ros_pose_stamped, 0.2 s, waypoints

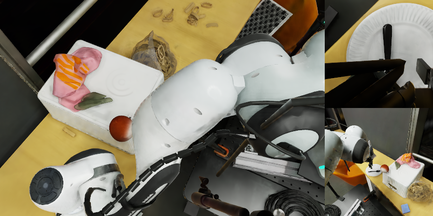R 566 465 84, 2 2 -100, 70 71 2, 53. Camera 333 414 945, 19 -36 -91, -88 -47 0
pose: {position: {x: 0.5660, y: 0.4648, z: 0.0837}, orientation: {x: 0.381, y: 0.925, z: 0.012, w: 0.004}}
gripper: {position: 0.0529}

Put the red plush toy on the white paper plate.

pose: {position: {x: 0.5645, y: 0.4222, z: 0.1613}, orientation: {x: 0.380, y: 0.925, z: -0.003, w: -0.001}}
gripper: {position: 0.0882}
